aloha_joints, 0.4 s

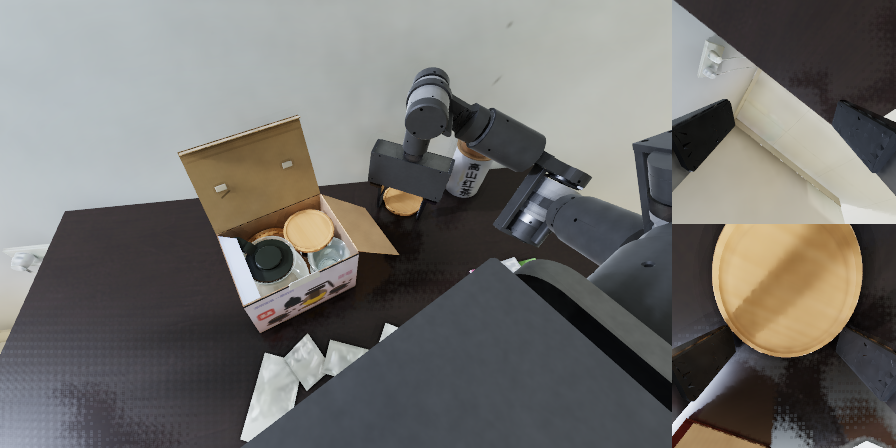R joints 138 -58 48 95 55 -111 -81, 437 -436 16, 0 0 -100, -85 -53 0, 86. L joints -145 -62 134 -108 -53 116 27, 527 380 180, 22 0 -98, -97 -14 -21, 86. Torso joints 500. Base. Head -35 55. Camera 137 -47 601, 48 -33 -81, -57 -82 0
[-2.522, -1.087, 2.345, -1.893, -0.917, 2.017, 0.473, 1.00, 2.410, -1.012, 0.832, 1.660, 0.957, -1.936, -1.413, 1.00, 0.500, 0.000, 0.000, 0.000, -0.609, 0.952]

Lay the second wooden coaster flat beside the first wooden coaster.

[-2.522, -1.087, 2.345, -1.893, -0.917, 2.017, 0.473, 1.00, 2.485, -1.019, 0.880, 1.703, 1.029, -2.045, -1.334, 1.00, 0.500, 0.000, 0.000, 0.000, -0.609, 0.952]
